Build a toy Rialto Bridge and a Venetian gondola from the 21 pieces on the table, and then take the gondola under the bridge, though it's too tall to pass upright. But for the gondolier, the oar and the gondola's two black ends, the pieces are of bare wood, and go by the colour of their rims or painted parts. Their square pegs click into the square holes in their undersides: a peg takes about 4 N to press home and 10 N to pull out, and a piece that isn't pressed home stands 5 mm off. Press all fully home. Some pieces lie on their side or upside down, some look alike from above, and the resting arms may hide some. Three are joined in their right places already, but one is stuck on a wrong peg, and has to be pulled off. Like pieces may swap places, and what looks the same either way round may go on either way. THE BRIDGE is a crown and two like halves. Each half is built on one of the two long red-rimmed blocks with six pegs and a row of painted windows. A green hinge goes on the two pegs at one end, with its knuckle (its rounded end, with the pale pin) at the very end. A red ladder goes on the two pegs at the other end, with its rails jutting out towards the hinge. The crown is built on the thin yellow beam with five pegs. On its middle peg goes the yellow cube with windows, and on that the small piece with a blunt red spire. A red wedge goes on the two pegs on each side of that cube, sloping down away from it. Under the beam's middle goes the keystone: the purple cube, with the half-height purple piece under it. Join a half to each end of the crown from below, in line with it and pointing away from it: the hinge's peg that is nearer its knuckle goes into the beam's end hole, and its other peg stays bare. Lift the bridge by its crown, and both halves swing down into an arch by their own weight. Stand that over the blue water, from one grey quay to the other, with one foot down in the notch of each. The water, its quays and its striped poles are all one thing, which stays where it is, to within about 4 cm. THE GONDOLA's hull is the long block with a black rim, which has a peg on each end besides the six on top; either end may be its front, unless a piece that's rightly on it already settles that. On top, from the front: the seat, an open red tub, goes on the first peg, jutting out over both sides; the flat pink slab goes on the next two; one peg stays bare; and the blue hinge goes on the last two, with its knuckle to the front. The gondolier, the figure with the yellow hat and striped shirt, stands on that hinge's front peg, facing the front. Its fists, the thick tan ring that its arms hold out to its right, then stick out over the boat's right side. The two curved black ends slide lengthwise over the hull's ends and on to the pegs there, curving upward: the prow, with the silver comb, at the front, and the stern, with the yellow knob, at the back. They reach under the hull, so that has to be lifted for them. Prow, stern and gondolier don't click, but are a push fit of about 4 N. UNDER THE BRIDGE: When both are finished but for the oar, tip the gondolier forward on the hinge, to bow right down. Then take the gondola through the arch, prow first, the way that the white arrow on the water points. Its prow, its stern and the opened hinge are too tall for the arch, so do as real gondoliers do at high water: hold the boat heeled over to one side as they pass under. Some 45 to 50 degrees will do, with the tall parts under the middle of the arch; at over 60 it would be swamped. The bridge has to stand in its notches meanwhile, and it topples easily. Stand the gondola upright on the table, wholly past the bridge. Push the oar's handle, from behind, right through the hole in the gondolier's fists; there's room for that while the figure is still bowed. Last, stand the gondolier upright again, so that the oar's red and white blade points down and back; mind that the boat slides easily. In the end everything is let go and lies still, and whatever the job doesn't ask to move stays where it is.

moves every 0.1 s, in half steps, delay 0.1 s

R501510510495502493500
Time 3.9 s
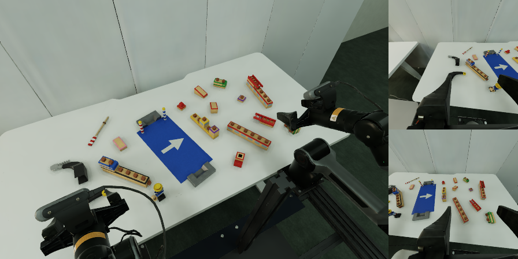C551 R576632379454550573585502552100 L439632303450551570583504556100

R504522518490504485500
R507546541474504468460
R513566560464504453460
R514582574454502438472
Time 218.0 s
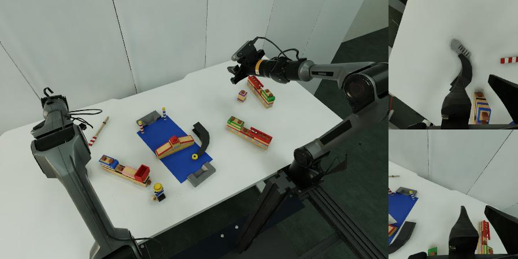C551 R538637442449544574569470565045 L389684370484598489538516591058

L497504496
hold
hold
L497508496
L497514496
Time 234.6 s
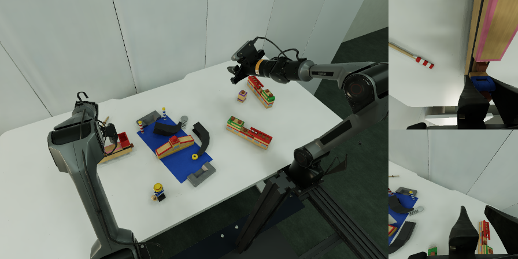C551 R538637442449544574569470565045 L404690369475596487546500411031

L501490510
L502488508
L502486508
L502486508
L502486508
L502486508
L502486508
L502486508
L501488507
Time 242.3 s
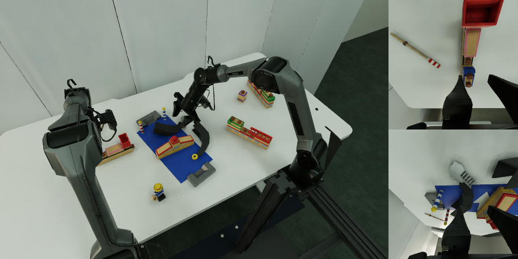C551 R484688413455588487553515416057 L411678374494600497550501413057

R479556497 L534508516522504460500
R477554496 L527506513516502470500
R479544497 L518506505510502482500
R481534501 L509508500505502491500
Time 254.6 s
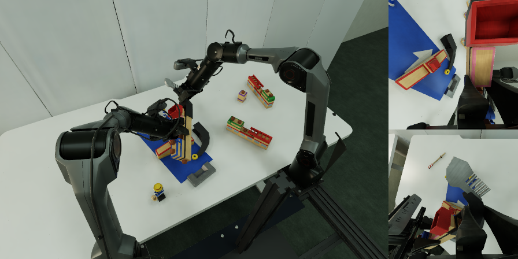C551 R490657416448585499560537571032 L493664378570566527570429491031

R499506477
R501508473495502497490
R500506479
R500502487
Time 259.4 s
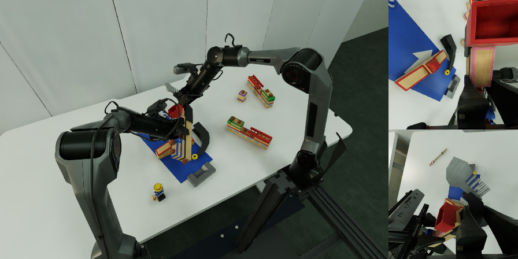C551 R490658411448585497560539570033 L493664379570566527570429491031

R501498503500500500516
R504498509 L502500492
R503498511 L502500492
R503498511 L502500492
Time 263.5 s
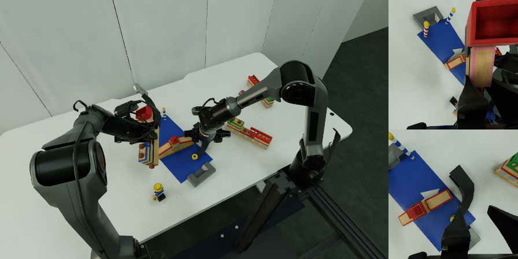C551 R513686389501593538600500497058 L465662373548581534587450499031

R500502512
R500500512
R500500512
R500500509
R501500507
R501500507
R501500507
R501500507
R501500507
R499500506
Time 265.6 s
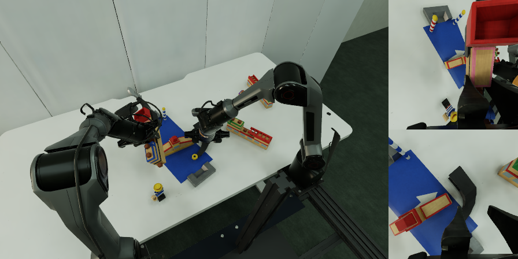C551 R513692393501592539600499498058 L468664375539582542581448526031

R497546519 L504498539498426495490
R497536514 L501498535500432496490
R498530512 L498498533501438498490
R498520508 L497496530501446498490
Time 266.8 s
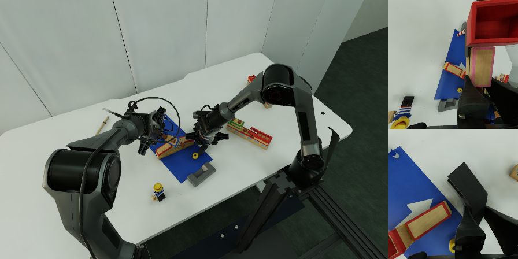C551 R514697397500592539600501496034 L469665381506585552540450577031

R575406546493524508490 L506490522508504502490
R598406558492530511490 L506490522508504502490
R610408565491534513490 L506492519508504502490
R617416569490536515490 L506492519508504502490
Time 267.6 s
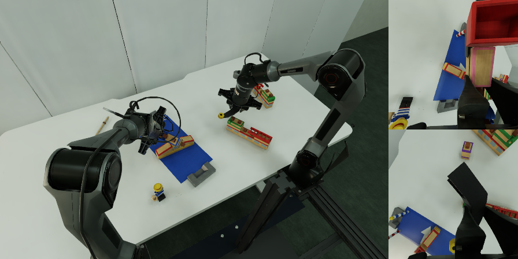C551 R546671419500595532591513460034 L469665382506585553541450576031

R540460501480502528490 L501492514506502501490
R487470449473478533490 L501494507
R448478412470460538490 L500498504
R419484381465446543490
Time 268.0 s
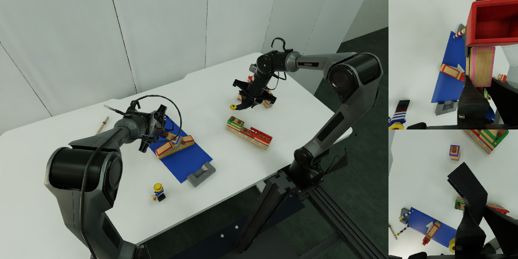C551 R552666415485598515589520460034 L469665384506584555542448575031

R407490362463438543490
R401488355462436545490 L500498504
R397486350462434545490 L500498504
R398484349462434545490
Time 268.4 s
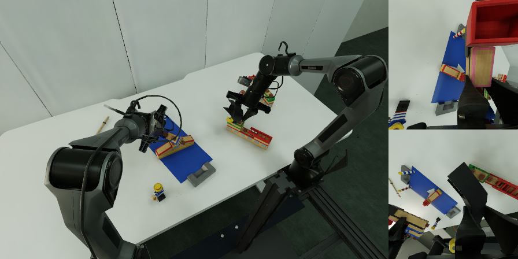C551 R540666396465593489593532481034 L469665384506584555542448575031

R400486350460434544490
R405488361462440541490
R410488373465446540490
R421490402474460531490
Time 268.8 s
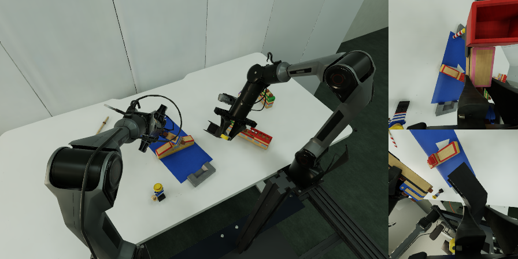C551 R525665373457579456586550504034 L469665384506583555543448574031

R432490429479470525490
R449490461489484517490
R463488480493492512490
R475488491498496508490
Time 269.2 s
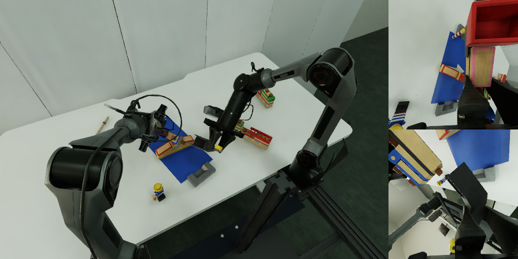C551 R516665362457569441580559511034 L469664384506583555543448574031

R482488495498498508490
R487488495499498506490
R487488495499500506490
R489490496499500506490
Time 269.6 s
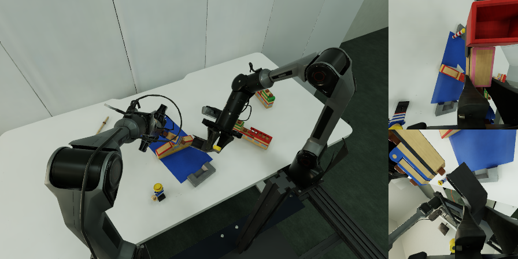C551 R516665362457568441579560512034 L469664384506583555543448574031

R489490496
R489490496
R489490496
R489490496
R490490497
R494494499
R496496500
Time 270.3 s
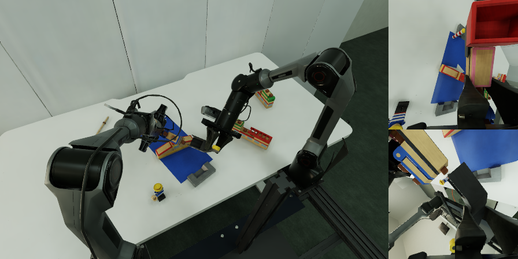C551 R515665361456567441578561511034 L469664384506583555543448574031

R497496501
R497496501
R497496501
R498496499
R498496499
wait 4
R492498502502494496490
R486500504503488495490
R481504506503486490490
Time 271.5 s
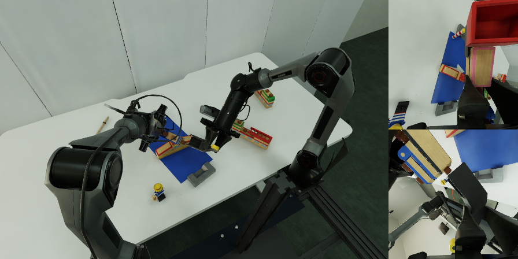C551 R513663362456567441577562513034 L469664384506583555543448574031

R483510507502484488490
R485510507501490489490
R486508508502494492490
R495510502501498494490
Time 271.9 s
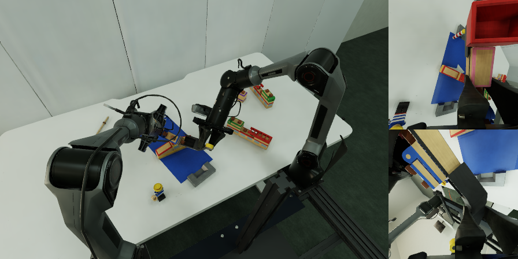C551 R508663363462570439578559519034 L469664384506583555543448574031

R499510497
R497514496
R494516494501502498490
R493516496
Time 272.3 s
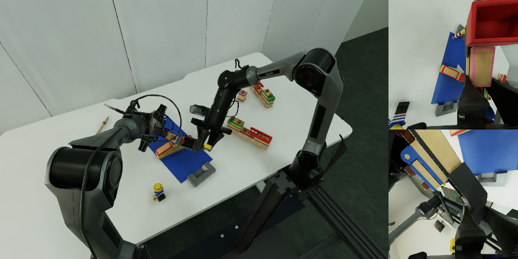C551 R508664362464570439579558520034 L469664384506583555543448574031

R493514496
R492512498500506500490
R489512499501508503490
R484512500502514505490
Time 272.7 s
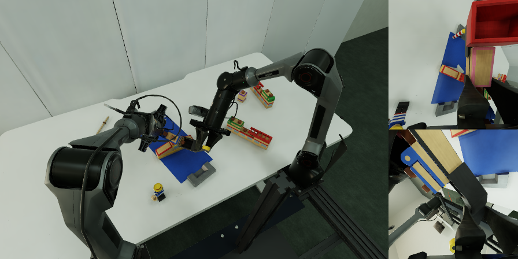C551 R506665362461570440579559519034 L469665384506583555543448574031

R478510502503516506490
R477506505503514506490
R473502512503514506490 L502496501
R471498516503512506490 L504496500
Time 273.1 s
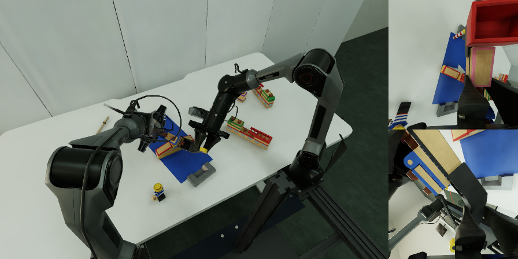C551 R505666361458570442578560516034 L468665384505584554544449574031

R469494515503512504490 L506496501
R470492513503510504490 L506496501
R470490513502510505490 L507496499
R469490515503508506490 L509496500
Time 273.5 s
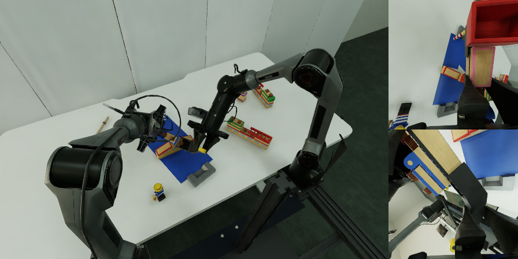C551 R504666361457570442579560515034 L468665384505584554544449574031

R468490517503508506490 L509496500
R464490519503508506490 L510496499
R462492523504508509490 L512496500
R462492523504506509490 L516496500
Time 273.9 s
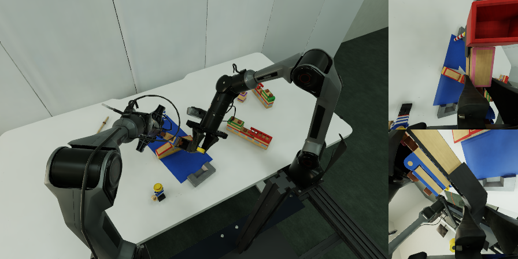C551 R503666362458570442579560515034 L467665384504584555543449574031

R464492524504506509490 L519496499
R453486536507512513490 L530502491498502495490
R444480549512518516490 L542506486495504493490
R435474560515522519490 L552512480493506492490
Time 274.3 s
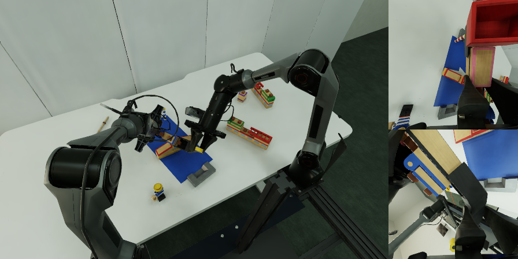C551 R502666362458569441579560515034 L466665384503584555543450575031

R429470571517526523490 L560516474490508492490
R427466576518528526490 L563520468489508492490
R428464577520530527490 L561524463487510495490
R440470568518524521490 L550524466488512498490
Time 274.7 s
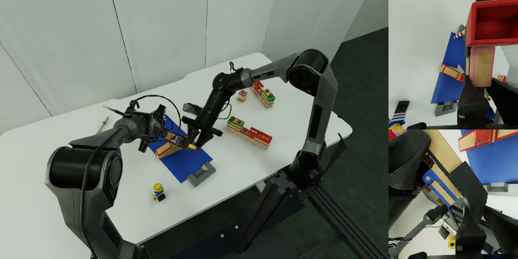C551 R498665365454569444577562513033 L468665384506584555541448575031

R440470568518524521490 L550524466488512498490
R454480550514516517490 L538516475491510500490
R468488533509510512490 L527510485496508500490
R479496518507504508490 L515504493497506501490
R491502504504500505490 L504498500501504503490
R490502506 L505498498
R491500509504500505490 L507498499
R491500509504500505490 L507498499
R488500509504502505490 L508498498
R487500511504502505490 L508498498
R487500511504502505490 L508498498
R487502511504502505490 L508498498
R487500511504502505490 L508498498
R487500511504502505490 L507498499
R487500511504502505490 L507498499
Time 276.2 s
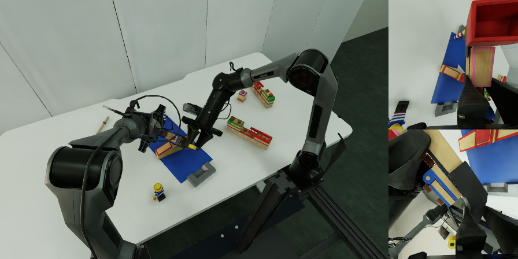C551 R498665365454569444577562513033 L468665384505584555541448575031

R476494523507508508490 L516504491498506499490
R465488538511514513490 L527510485494508499490
R454480550513514514490 L538516477492510498490
R445472563515514515490 L547522469488510498490
R435464574515526518490 L555526462486512497490
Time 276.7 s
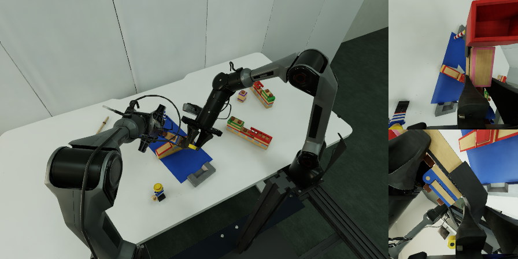C551 R498665365454569444577562513033 L468665384505584555540448575031

R426456581515540522490 L568532455483516498490
R430462578520544527490 L567530457483518498490
R434466578525544534490 L564530458485518499490
R440466577527528533490 L554530459485514499490
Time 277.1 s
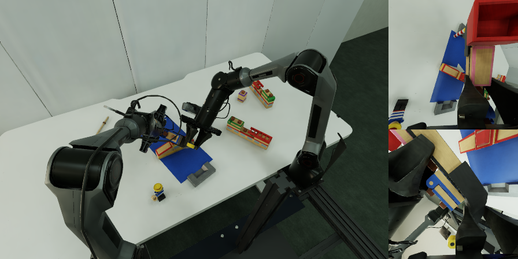C551 R497665365453569445578562511033 L470665384506584554541448575031

R439466583528518531490 L550530459483510498490
R436460584522518521490 L550530459484508496490
R435458581516518513490 L550532459484510496490
R453470556513518509490 L536522472489508499490
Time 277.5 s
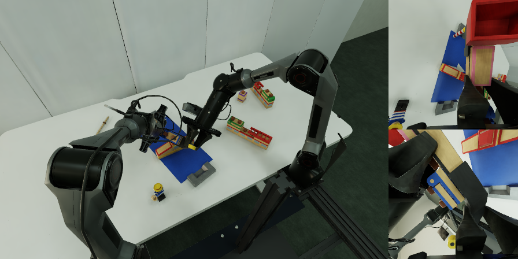C551 R497665365452568445575564514033 L469665384506584554541448575031

R471486532509518509490 L523514483493508501490
R487498511504512505490 L513508493498508504490
R500506496500504500490 L499500502502506505490
hold
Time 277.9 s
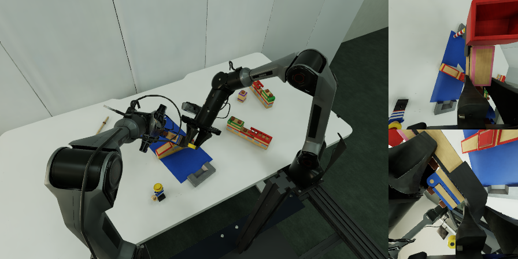C551 R497664365453569444576563514033 L469665384506584555540448575031

R496502503
R496502503
R496502503
R496502503
R496502503
hold
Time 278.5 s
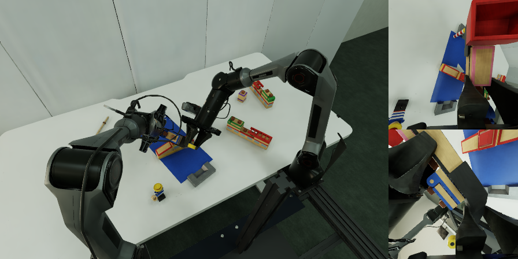C551 R497665365453569445576564514033 L469664384506584555540448575031

hold
hold
hold
hold
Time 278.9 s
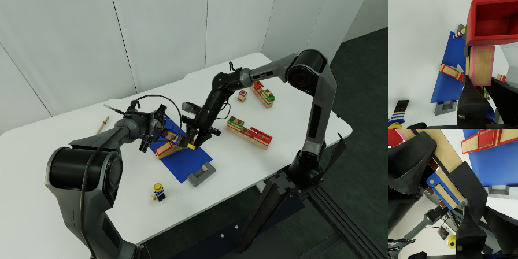C551 R497665365452569445576564514033 L469664384506583555541448575031

R501500503
R502500501
R503500499500500500490
R503498499498498499490
R503498499498498499518
R503500499500498500518
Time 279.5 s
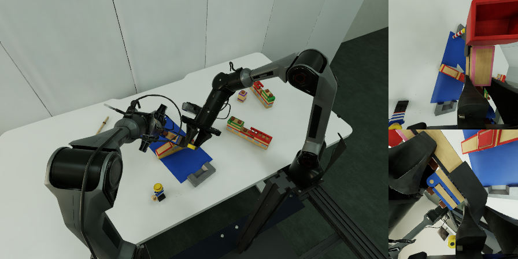C551 R497665365452569445576564514034 L469664384506583555542448574031

R501500503500498500516
R504500500 L487504500499494497490
R505500498 L485504499497492496490
R507502499 L487502500497494496490
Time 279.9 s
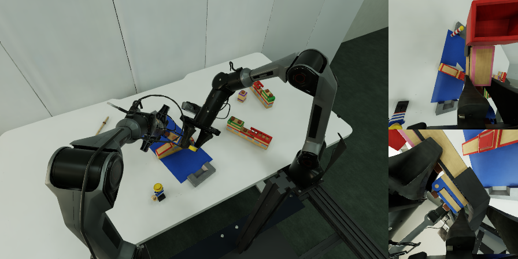C551 R496664366451569446576564513050 L471664384507583555545448573031

R508502498 L488502500499494497490
R511498501 L488502500499494497490
R513494505 L488502500498492499490
R520484513 L488502500499492497490
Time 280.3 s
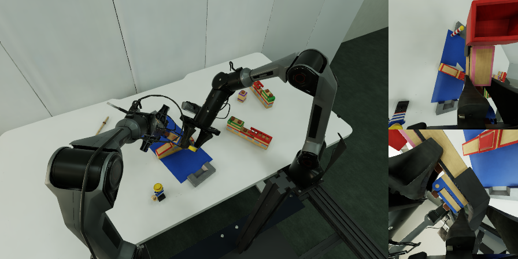C551 R496664366451569446575564513050 L471664384507583555545448573031

R528472520 L488502500497492496490
R537466525 L489502499499494497490
R538462526 L489502499
R535472519500496496500 L489502499498494499490
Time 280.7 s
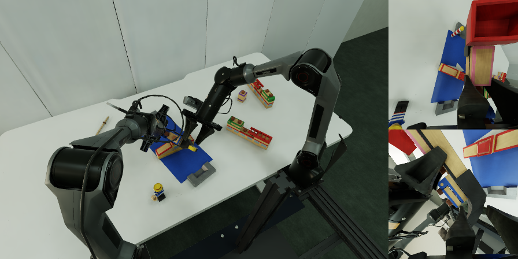C551 R498660369450568446575565513050 L471664384507583555544448573031

R532482513498494495500 L488502500498494499490
R527492505498494495500 L480504498496496498490
R522498501498494495500 L471506495496498500490
R519500499500494496500 L447512489492502502490
